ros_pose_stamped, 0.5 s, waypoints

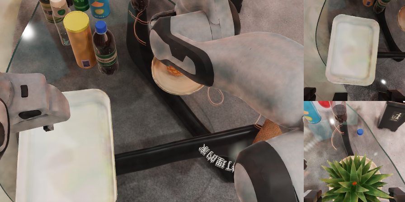R 748 -215 219, 32 1 -95, 5 -100 1, 78. L 464 180 372, 3 -9 -100, 0 -100 9, 78. Camera 160 3 1001, 45 -10 -89, -21 -98 0
right_pose: {position: {x: 0.7476, y: -0.2152, z: 0.2185}, orientation: {x: 0.987, y: 0.024, z: 0.161, w: 0.001}}
right_gripper: {position: 0.0780}
left_pose: {position: {x: 0.4642, y: 0.1801, z: 0.3723}, orientation: {x: 0.999, y: 0.001, z: 0.017, w: 0.043}}
left_gripper: {position: 0.0780}

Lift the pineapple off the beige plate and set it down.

right_pose: {position: {x: 0.7603, y: -0.2144, z: 0.1968}, orientation: {x: 0.984, y: 0.023, z: 0.174, w: 0.002}}
left_pose: {position: {x: 0.4630, y: 0.1803, z: 0.3716}, orientation: {x: 0.999, y: 0.001, z: 0.017, w: 0.043}}
